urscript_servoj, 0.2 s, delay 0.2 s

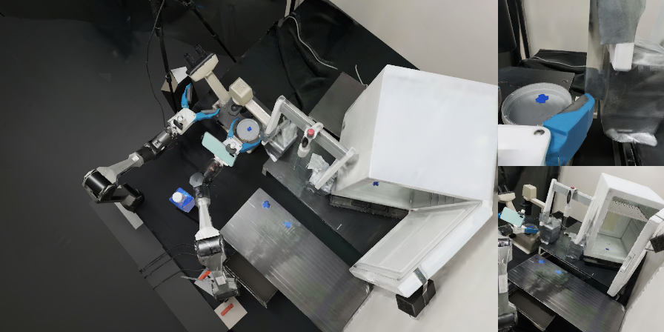R joints 58 120 -90 80 -54 72, 509 381 47, 99 4 -15, 4 -100 3, 109. Camera 198 68 1409, 15 15 -98, 71 -71 0
servoj([1.0203, 2.1026, -1.5747, 1.3902, -0.9396, 1.2635])
rq_move(62)

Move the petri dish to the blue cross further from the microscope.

servoj([1.0207, 2.1121, -1.5824, 1.4080, -0.9230, 1.2598])
rq_move(63)
